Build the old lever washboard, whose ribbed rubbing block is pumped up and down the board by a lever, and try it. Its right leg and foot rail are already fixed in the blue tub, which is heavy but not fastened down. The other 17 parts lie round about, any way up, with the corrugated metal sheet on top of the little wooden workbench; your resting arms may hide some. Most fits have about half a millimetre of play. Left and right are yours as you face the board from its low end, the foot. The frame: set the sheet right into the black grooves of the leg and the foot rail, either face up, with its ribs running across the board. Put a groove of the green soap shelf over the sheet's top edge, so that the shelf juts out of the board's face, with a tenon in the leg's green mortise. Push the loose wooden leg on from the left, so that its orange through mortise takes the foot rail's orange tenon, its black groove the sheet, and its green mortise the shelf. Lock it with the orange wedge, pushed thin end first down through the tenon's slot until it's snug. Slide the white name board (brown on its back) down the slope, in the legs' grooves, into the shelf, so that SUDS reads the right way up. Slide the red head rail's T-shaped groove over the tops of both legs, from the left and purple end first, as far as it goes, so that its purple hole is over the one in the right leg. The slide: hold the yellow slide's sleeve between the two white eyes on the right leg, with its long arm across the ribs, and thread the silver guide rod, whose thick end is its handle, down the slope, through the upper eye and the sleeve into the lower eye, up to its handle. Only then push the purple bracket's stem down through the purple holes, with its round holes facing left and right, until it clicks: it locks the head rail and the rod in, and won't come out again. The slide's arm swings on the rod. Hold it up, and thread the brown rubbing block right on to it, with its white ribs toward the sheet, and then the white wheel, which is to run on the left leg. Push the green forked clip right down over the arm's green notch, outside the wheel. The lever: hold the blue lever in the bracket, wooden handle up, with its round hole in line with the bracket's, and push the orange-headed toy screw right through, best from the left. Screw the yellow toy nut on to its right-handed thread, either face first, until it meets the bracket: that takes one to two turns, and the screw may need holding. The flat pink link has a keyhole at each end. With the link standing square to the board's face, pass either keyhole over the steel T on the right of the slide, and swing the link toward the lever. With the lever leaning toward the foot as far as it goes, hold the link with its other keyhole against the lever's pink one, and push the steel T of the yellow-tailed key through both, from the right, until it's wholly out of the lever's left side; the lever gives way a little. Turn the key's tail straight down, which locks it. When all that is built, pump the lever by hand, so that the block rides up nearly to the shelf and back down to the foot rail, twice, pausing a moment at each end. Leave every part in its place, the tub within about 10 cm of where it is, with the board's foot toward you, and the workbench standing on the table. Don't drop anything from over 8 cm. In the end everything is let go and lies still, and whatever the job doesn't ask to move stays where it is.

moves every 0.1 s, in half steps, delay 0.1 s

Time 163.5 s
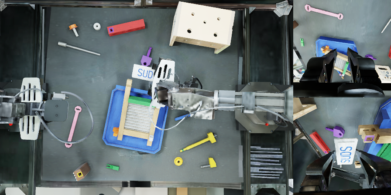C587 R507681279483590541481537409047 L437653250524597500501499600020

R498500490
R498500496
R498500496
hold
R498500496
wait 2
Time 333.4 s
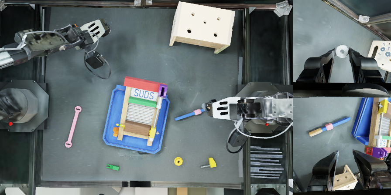C587 R553676253462593500408462493032 L467688322551575543573436524027

L532450438516510459490
L530452432516512459490
L523458431504502457490
L516462436493496455490
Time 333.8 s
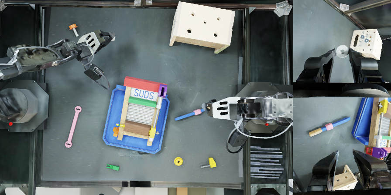C587 R553676253462593500408462493032 L473680310570556544557419514027

L510472441484494459490
L507476444479494459490
L506484443475494461490
L504486441474494463490
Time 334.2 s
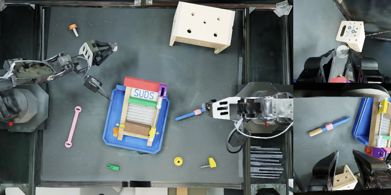C587 R553676253462593500408462493032 L476675300581542541534410526027

L501490439471496463490
L498492436469498465490
L495498434468500466490
L496502429467502468490
